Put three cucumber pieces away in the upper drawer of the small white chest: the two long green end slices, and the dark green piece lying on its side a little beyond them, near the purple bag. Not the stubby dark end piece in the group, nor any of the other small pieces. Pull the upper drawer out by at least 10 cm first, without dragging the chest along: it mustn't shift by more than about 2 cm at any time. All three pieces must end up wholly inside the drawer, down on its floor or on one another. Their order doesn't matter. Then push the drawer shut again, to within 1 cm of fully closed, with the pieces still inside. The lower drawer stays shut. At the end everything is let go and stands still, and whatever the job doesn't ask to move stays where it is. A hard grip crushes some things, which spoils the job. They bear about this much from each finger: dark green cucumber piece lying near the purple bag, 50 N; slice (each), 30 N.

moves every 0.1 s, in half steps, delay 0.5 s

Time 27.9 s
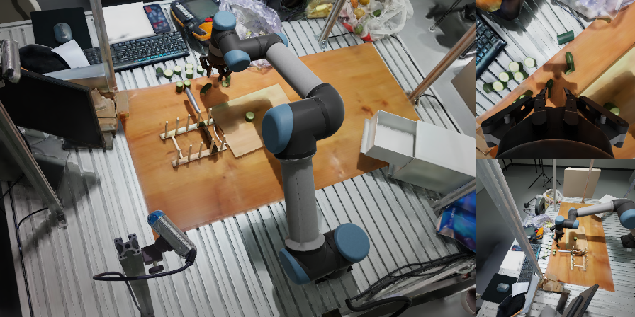C562 R523818498500600501595500468034

R482520483
R484520484
R487518486
R489518487
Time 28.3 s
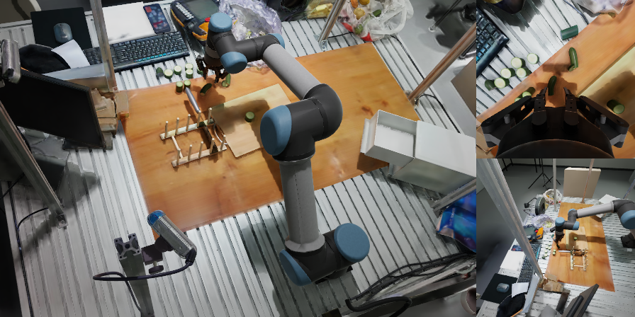C562 R520818496500600501595500468034

R489518487
R489518487
R489518487
R491516488
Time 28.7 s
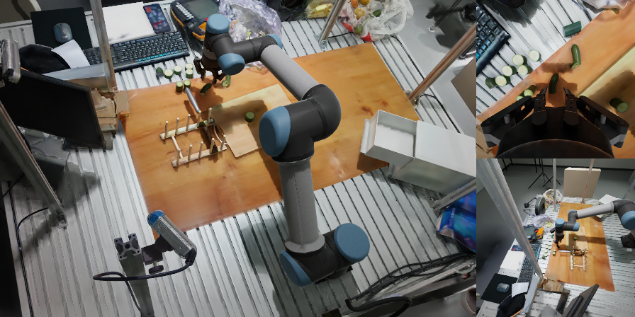C562 R518819495500600501595500468034

R491516488
R491516488
R493516489
R493518489
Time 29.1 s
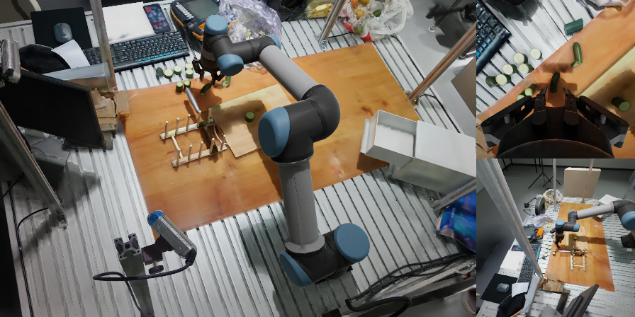C562 R517819494500600501595500468034

R493518489
R493518489
R491518488
R491516488
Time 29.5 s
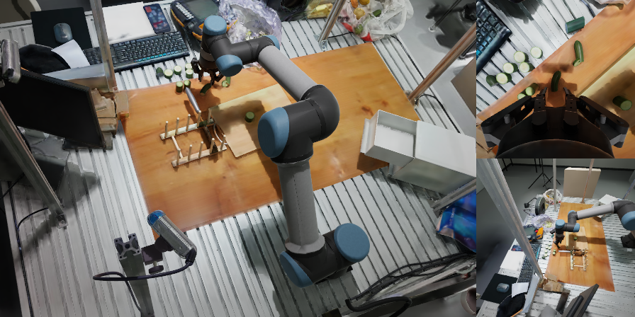C562 R516819493500600501595500468034

R491516488
R493516489
R496516491
R497516494
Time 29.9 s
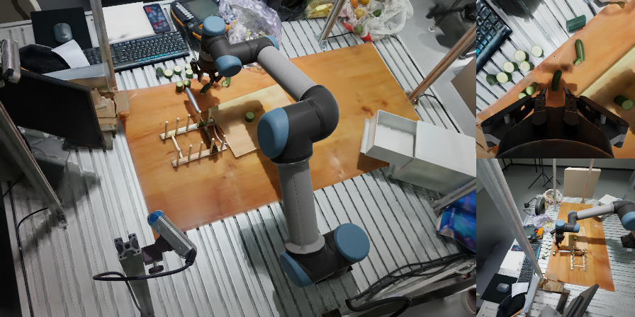C562 R516820493500600501595500468034

R497516494
R498514495
R498512495
R499506497
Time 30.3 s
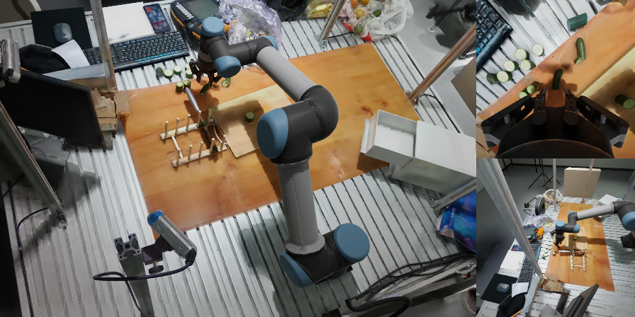C562 R515820492500600501595500468034

hold
hold
hold
hold
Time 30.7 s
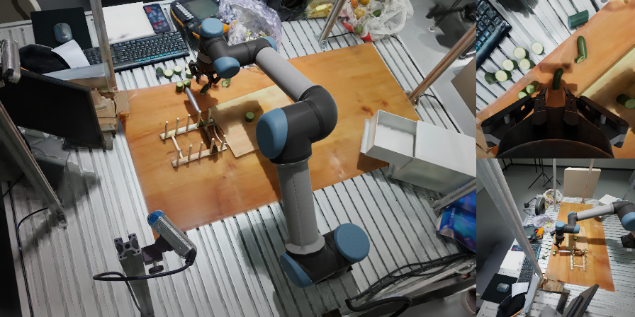C562 R515821492500600500595500468034

hold
hold
hold
hold
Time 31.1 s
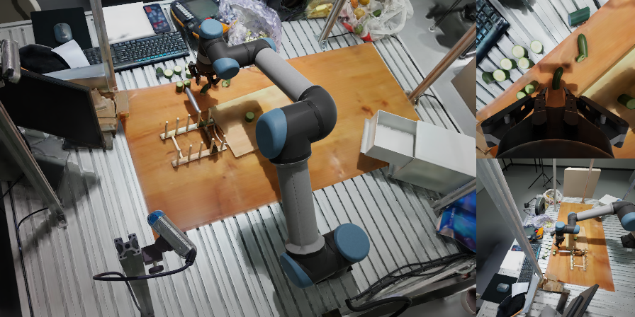C562 R515822491501600499595499468034

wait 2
R502510501
R502522501
R502532501
R502544501500502500500
R502550501
R503554499
R503556499
R503558499
R504556498
R504544498
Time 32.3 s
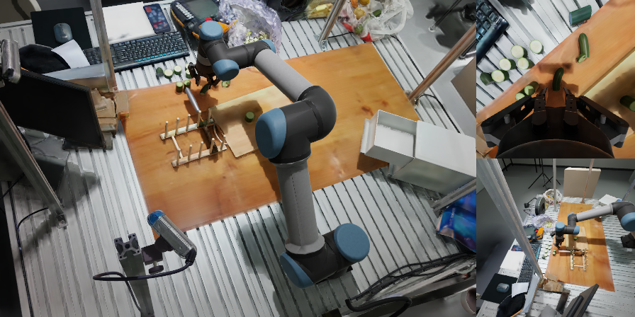C562 R514825492500600500595500468034

R504534498
R504524498
R504518498
R504514498500500500488
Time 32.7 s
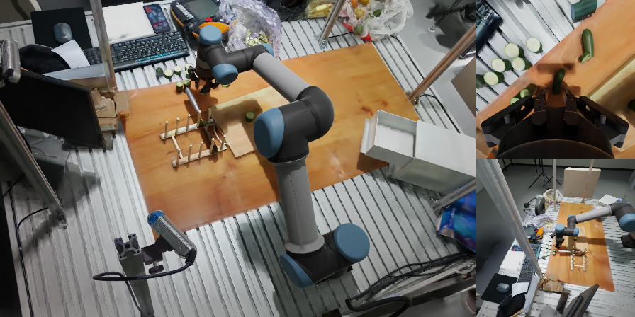C562 R514830492500600500594500467034

R503512499500500500488
R503510499500500500488
R503506499
R503504499
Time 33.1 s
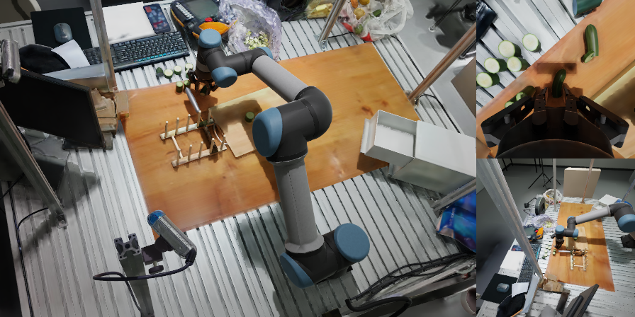C562 R514833492500600500594500467034

hold
hold
hold
hold
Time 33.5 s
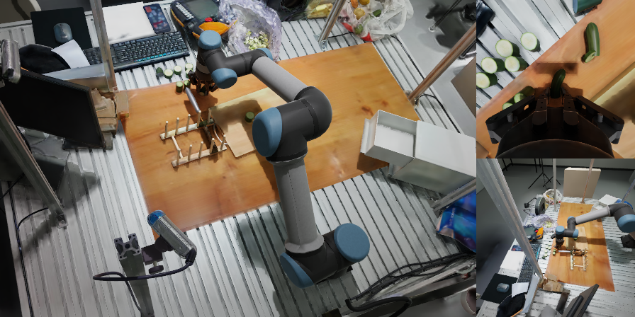C562 R515835492500600500594500467022

hold
hold
hold
R500486500
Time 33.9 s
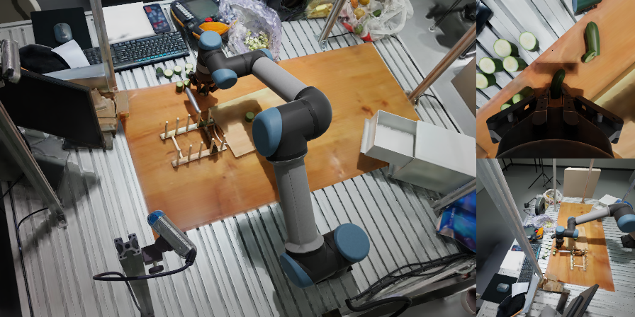C562 R515835491500600500594500467022

R500474500
R499462502
R498456503
R498448503
R497442505
R497440505
R497436505
R497436505
R497446505
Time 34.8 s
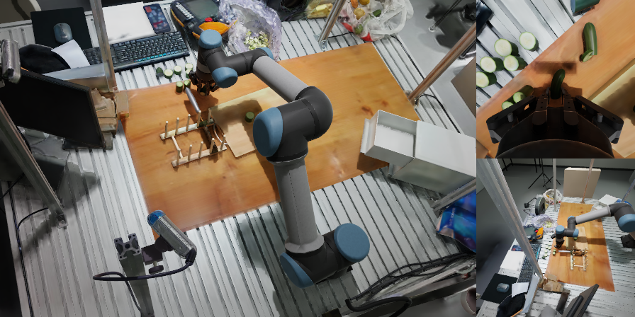C562 R515832491501600499594499467022

R497446505
R497444505
R497444505
R497454505
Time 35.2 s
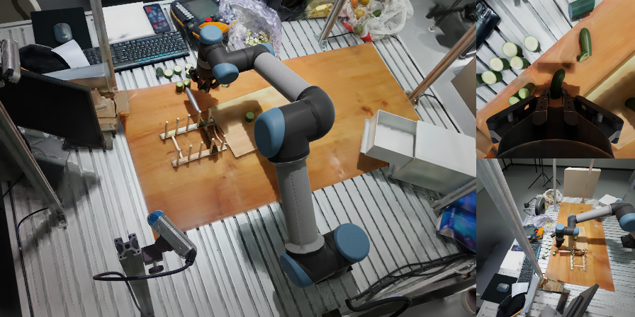C562 R515827491501600499594499467022

R497464505
R497472505
R497478505
R497482505
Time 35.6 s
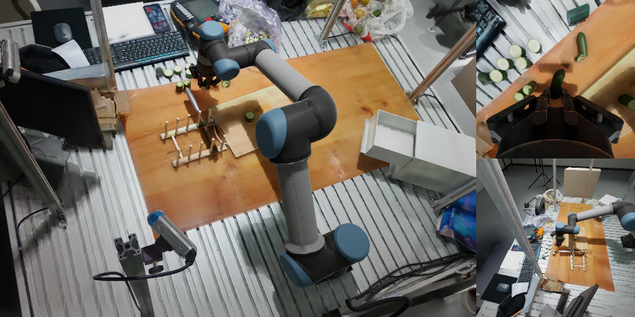C562 R515822491501600499594499467022

R498484503
R498488503
R499494502
hold
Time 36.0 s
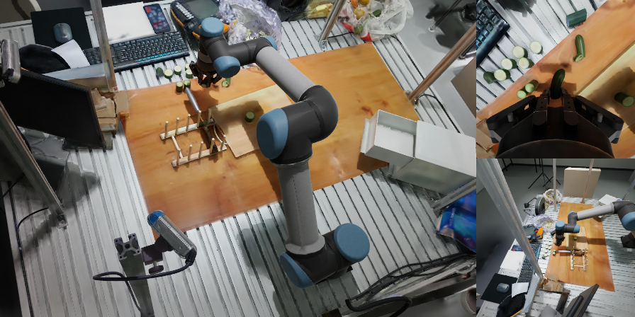C562 R515820491501600499594499467022

hold
hold
hold
hold
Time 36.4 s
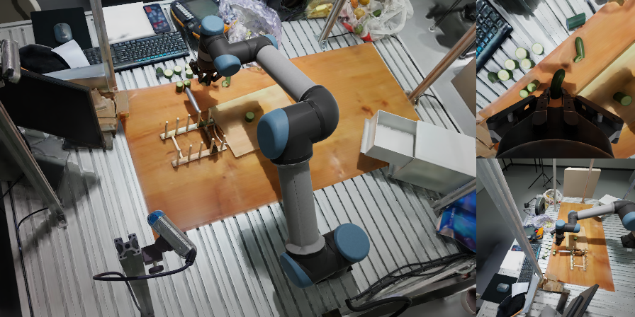C562 R515818492500600500594500467022

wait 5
R516500504499504502500
R555488520499512502500
R620472545501524503500
R699448567503538506500
R781428581505554507500
R739436564506546506500
R796426557508558507500
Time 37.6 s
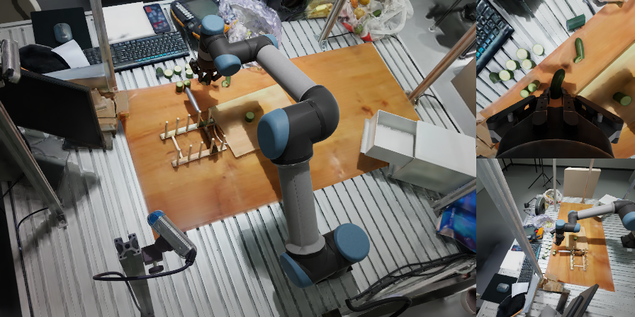C562 R516818492500600500594500467022

R723444536506544506500
R790432524508556507500
R725446512506544506500
R798434494508558507500
